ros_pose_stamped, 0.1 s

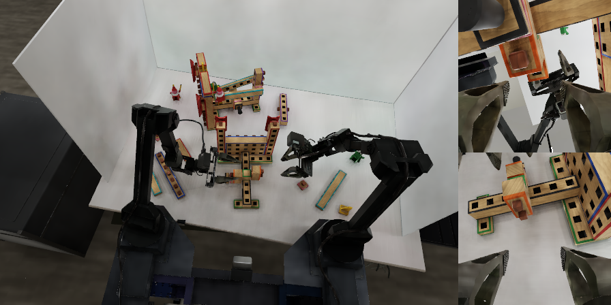R 269 -144 109, -4 64 -77, 98 -11 -14, 61. L 247 30 101, 0 -99 -13, 97 -3 26, 55. Camera -197 31 996, 50 3 -87, 7 -100 1
right_pose: {position: {x: 0.2693, y: -0.1438, z: 0.1094}, orientation: {x: -0.715, y: -0.610, z: -0.202, w: 0.273}}
right_gripper: {position: 0.0607}
left_pose: {position: {x: 0.2468, y: 0.0303, z: 0.1009}, orientation: {x: 0.596, y: 0.458, z: -0.400, w: 0.523}}
left_gripper: {position: 0.0551}

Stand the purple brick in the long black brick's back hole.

right_pose: {position: {x: 0.2825, y: -0.1560, z: 0.1056}, orientation: {x: -0.737, y: -0.590, z: -0.204, w: 0.261}}
right_gripper: {position: 0.0618}
left_pose: {position: {x: 0.2517, y: 0.0367, z: 0.1022}, orientation: {x: 0.599, y: 0.458, z: -0.388, w: 0.530}}
left_gripper: {position: 0.0553}
